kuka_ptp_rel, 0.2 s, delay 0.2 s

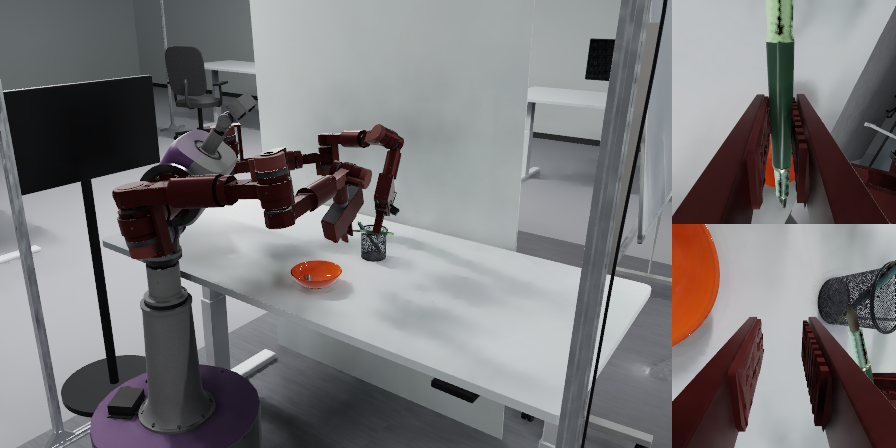R joints 43 75 -2 -86 107 58 -86, 459 43 147, 6 55 -83, 43 74 52, 19. L joints -37 69 -9 -71 -120 79 -44, 547 95 146, -17 -58 -80, -4 -80 59, 10. Camera 602 -1715 827, -9 93 -34, 99 10 0

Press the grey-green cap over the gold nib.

R: PTP_REL {A1 1.23, A2 6.01, A3 -2.00, A4 7.01, A5 3.71, A6 8.76, A7 9.37}
R: GRIP(17.1)
L: PTP_REL {A1 -0.36, A2 2.87, A3 0.42, A4 6.05, A5 -0.57, A6 1.30, A7 2.98}
L: GRIP(0.0)
